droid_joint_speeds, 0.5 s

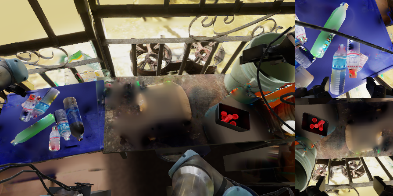R joints 45 -126 111 -94 -70 -41, 373 -329 515, 46 4 -89, -1 100 4, 88. L joints 109 -73 114 -136 -93 38, 476 560 167, 10 -3 -100, 33 94 1, 72. Camera 78 8 867, 46 -6 -89, -4 -100 5

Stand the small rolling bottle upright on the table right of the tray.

[0.00, 0.00, 0.00, 0.00, 0.00, 0.00, 0.00, 0.01, 0.08, -0.02, -0.04, 0.01, 0.03, 0.19]
